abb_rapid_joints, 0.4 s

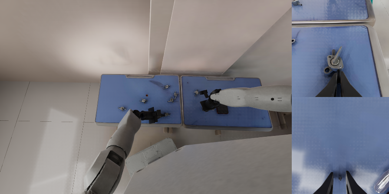R joints -6 -63 65 81 -100 -30 -24, 241 -454 13, -6 2 -100, -18 -98 -1, 18. L joints 19 3 -61 -34 -8 -36 48, 325 -170 6, -30 -84 -45, -92 38 -9, 5. Torso joints -47. Base. Head -26 70. Camera 180 29 975, 31 -15 -94, -43 -90 0
T_ROB_R: MoveAbsJ [-5.8,-62.6,65.0,80.7,-100.2,-30.0,-23.6], vmax, fine, tool0;
T_ROB_R: g_MoveTo 17.8;
T_ROB_L: MoveAbsJ [19.2,3.2,-61.5,-34.5,-8.2,-35.9,47.5], vmax, fine, tool0;
T_ROB_L: g_MoveTo 5.4;
Set_torso [-47.1];
Set_base [0.0,0.0,0.0];
Set_head [-26.0,70.2];

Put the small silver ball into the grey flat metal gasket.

T_ROB_R: MoveAbsJ [-5.9,-62.6,65.1,80.7,-100.2,-30.2,-23.8], vmax, fine, tool0;
T_ROB_R: g_MoveTo 10.0;
T_ROB_L: MoveAbsJ [19.1,3.2,-61.6,-34.8,-8.3,-35.9,47.6], vmax, fine, tool0;
T_ROB_L: g_MoveTo 2.9;
